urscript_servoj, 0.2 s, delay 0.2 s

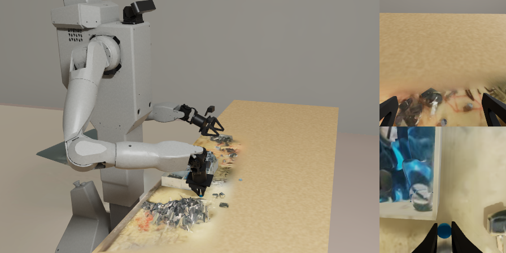R joints -17 -45 39 97 20 -25 74, 486 -196 14, -3 33 -94, 100 6 -1, 15. L joints -32 3 2 -127 4 27 1, 437 236 131, 92 -2 -38, -2 -100 2, 89. Camera 973 -1651 874, -33 88 -34, 94 35 0
servoj([-0.3012, -0.7800, 0.6802, 1.6878, 0.3553, -0.4354, 1.2832]) # right
rq_move(212) # right
servoj([-0.5579, 0.0517, 0.0379, -2.2135, 0.0691, 0.4741, 0.0207]) # left
rq_move(2) # left

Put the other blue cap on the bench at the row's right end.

servoj([-0.3239, -0.7973, 0.6643, 1.7388, 0.3487, -0.4809, 1.3229]) # right
rq_move(237) # right
